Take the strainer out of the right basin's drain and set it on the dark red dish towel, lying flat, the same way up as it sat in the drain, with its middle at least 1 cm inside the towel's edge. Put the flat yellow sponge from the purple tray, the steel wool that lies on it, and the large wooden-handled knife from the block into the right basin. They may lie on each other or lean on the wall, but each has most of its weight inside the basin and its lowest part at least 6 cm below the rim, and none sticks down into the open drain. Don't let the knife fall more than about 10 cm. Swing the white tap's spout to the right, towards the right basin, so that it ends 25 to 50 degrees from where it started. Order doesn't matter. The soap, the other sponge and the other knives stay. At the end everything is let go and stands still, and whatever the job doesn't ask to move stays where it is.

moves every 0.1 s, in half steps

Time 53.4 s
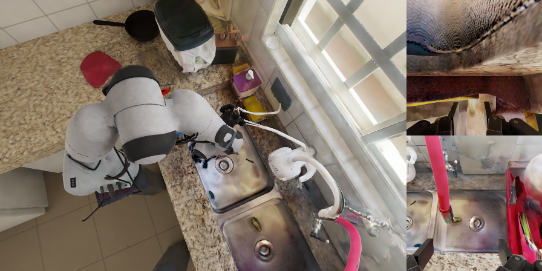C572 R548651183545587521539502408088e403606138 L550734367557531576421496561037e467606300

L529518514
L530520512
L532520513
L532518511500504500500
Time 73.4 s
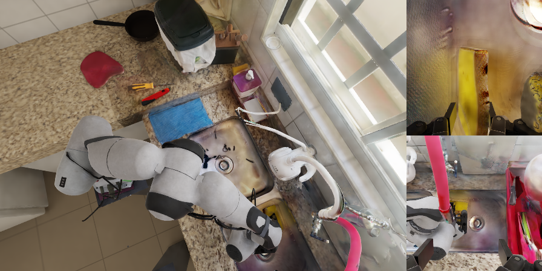C572 R548651183545587521539502408088e403606138 L584771234562574528429567478044e483639270

L438464482480490522500
L431450479480490524500
L427438477477490525500
L431440468471488525490
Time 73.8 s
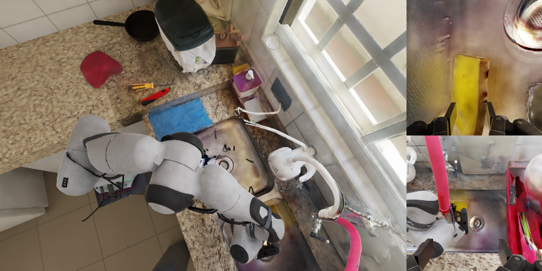C572 R548651183545587521539502408088e403606138 L580769229554581522426559466044e483636273

L435448459463486522490
L438462449459486520483
L441472444457484521491
L443484438456480523483
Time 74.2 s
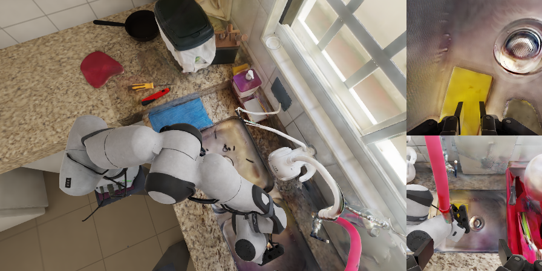C572 R548651183545587521539502408088e403606138 L577764221547588507425543449024e483633279

L446492431456478523491
L452506427461476527485
L456518428467478528492
L463522431472480526494
